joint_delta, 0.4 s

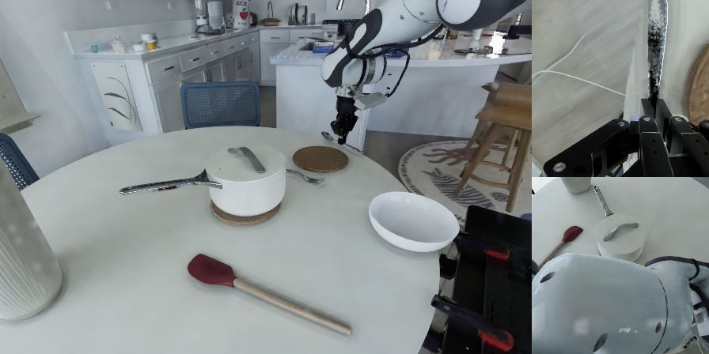R joints -24 56 -17 -75 19 129 -32, 597 -438 29, 1 0 -100, 25 97 0, 8. Camera 281 493 445, 50 -70 -51, -82 -57 -2

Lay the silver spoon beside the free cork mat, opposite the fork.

R501525497529500491521492
